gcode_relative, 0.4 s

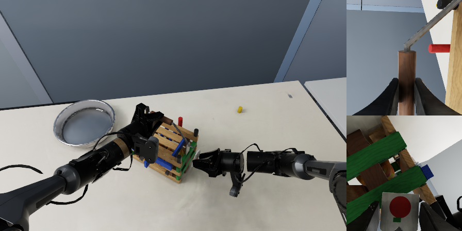R 335 -106 127, 37 84 -40, -66 54 52, 41. L 428 7 232, 66 -72 -20, -16 12 -98, 17. Camera 0 7 746, 65 -7 -76, -10 -99 0

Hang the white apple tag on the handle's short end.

T1 G91 G1 X0.0 Y-0.4 Z-0.2 A0.2 B0.3 C-0.1 S29.6
T2 G91 G1 X0.0 Y0.0 Z0.0 A0.0 B0.0 C0.0 S3.5
